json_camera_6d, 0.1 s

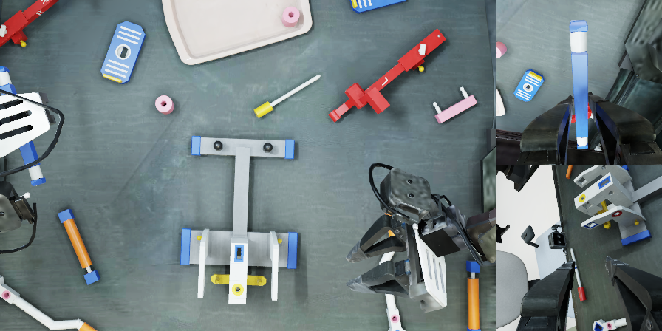R 135 132 694, -77 37 52, 14 -70 70, 31. L -290 -51 690, 0 -5 100, -95 31 1, 14. Camera 871, 2 -3 -100
{"right": {"position": [0.135, 0.132, 0.694], "rotation": [-0.619, -0.613, -0.491, 0.138, -0.700, 0.701], "gripper": 0.031}, "left": {"position": [-0.290, -0.051, 0.690], "rotation": [0.307, 0.950, 0.049, -0.952, 0.307, 0.013], "gripper": 0.014}}

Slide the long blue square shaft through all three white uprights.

{"right": {"position": [0.105, 0.144, 0.682], "rotation": [-0.587, -0.731, -0.349, 0.201, -0.549, 0.811], "gripper": 0.030}, "left": {"position": [-0.275, -0.035, 0.660], "rotation": [0.120, 0.990, 0.074, -0.992, 0.116, 0.050], "gripper": 0.000}}
